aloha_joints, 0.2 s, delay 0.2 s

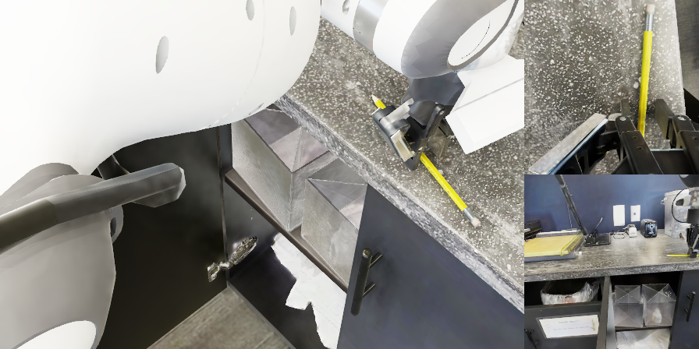R joints -3 54 9 -69 -6 122 -75, 753 36 13, -1 1 -100, -98 17 2, 31. Camera 306 -244 705, 36 43 -83, 77 -64 0
[-0.059, 0.947, 0.159, -1.203, -0.109, 2.135, -1.314, 0.35]

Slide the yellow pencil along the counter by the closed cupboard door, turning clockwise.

[-0.056, 0.948, 0.159, -1.203, -0.112, 2.146, -1.300, 0.36]
